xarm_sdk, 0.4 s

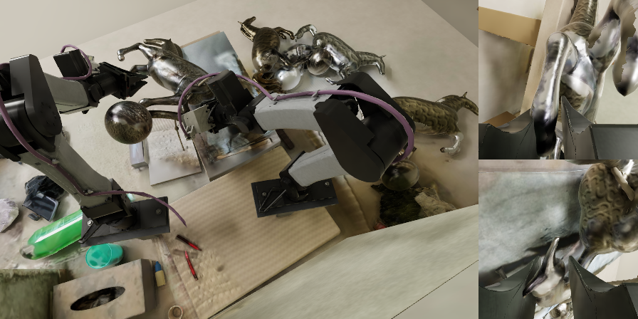R 271 -61 288, 54 44 -72, 74 17 65, 29. L 405 162 304, 70 -50 -51, 37 -36 86, 16. Camera -165 -44 946, 37 -6 -93, -16 -99 0
right.set_servo_cartesian([271.3, -60.7, 287.9, 137.9, -13.4, 114.9])
right.set_gripper_position(280)
left.set_servo_cartesian([404.9, 161.9, 303.7, 120.7, -3.8, 52.1])
left.set_gripper_position(154)

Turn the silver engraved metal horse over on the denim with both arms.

right.set_servo_cartesian([267.7, -56.1, 287.0, 139.2, -13.7, 114.9])
right.set_gripper_position(0)
left.set_servo_cartesian([406.0, 171.9, 305.2, 120.5, -3.8, 53.3])
left.set_gripper_position(0)
